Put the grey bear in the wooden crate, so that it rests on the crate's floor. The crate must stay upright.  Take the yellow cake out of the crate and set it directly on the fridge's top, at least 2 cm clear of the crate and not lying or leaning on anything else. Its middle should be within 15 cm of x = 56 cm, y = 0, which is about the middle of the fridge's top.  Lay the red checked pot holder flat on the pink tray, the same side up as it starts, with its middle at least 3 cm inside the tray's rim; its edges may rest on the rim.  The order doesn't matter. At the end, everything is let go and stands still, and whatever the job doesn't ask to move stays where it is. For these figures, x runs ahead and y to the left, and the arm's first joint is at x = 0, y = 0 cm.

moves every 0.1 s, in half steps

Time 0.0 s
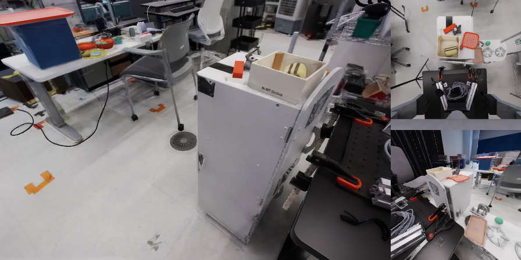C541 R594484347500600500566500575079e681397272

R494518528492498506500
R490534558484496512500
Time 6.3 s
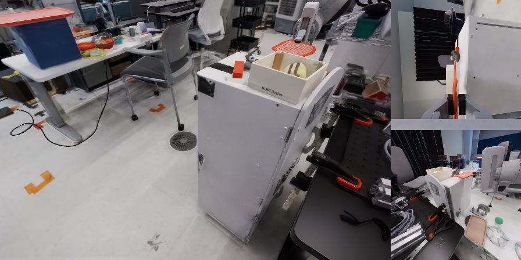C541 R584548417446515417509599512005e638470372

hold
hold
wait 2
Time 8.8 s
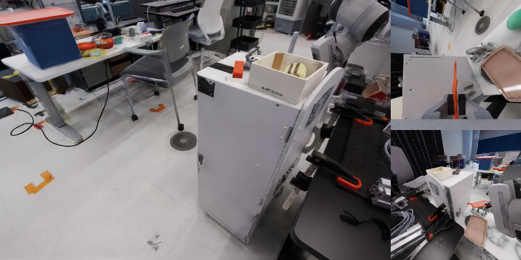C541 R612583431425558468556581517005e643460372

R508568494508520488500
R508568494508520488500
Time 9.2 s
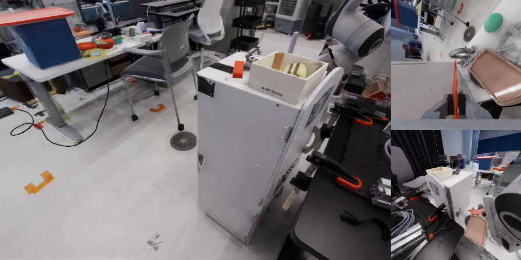C541 R614597431427566482565575513005e641466372

R504566498506512492500
R504568500506512494500
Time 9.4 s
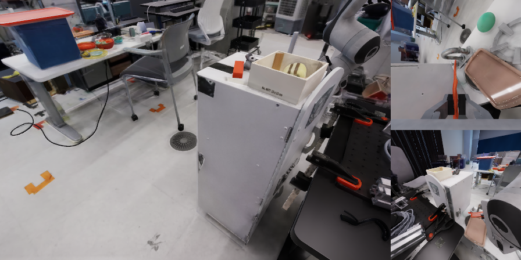C541 R615604430429569486568573511005e641470372

R502572500504508496500
R500570500
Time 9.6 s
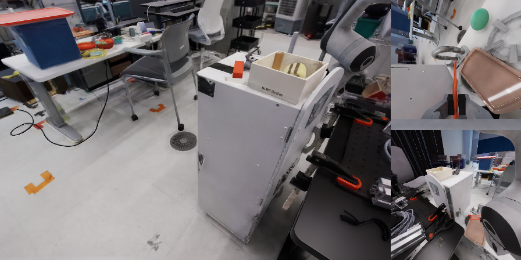C541 R615612430429570488569572511005e641476372

R500556504
R502556504
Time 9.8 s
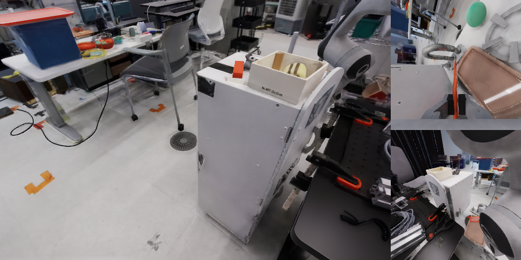C541 R615618430429570488569572511005e642483372

R500560504
R498562502
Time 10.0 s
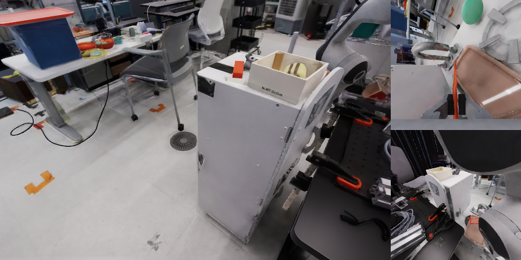C541 R615624430429570488569572511005e643489371

R500554500
R500534504
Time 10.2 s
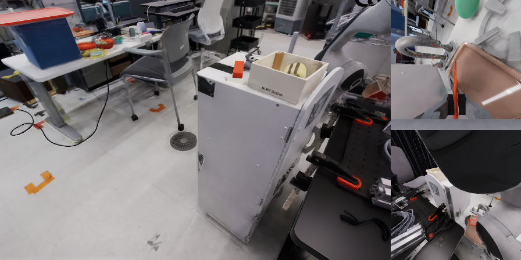C541 R615630430429570489569572511005e643495369

R500524506
R500512502500500500515
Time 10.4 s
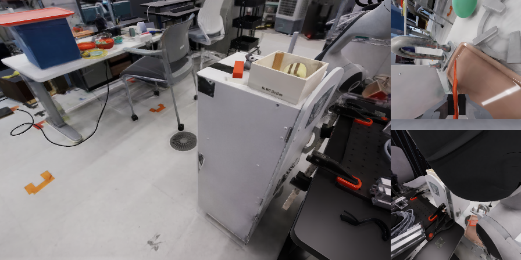C541 R615631430429570489569572511005e644498369

R500504500500500500515
R502496502500500500511
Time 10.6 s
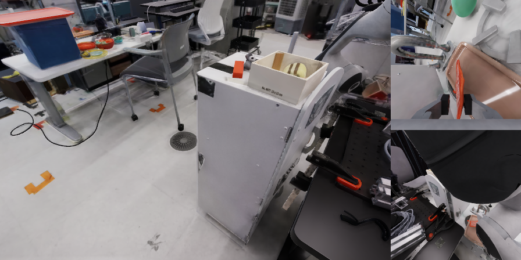C541 R615632430429570489569572511020e644499368

hold
hold
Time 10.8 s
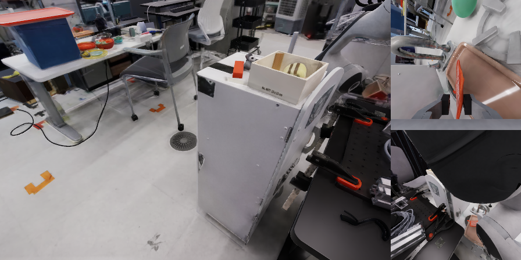C541 R615632430429570489569572511019e644499368

hold
R502504500500500500520
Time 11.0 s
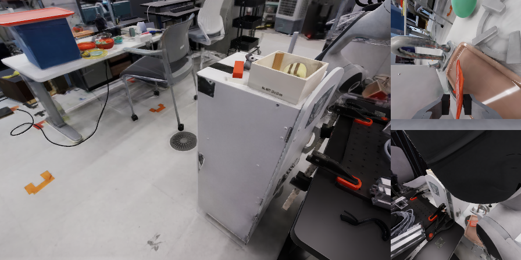C541 R615632430429570489569572511024e644499368

R506510500500500500520
R508514502500500500530
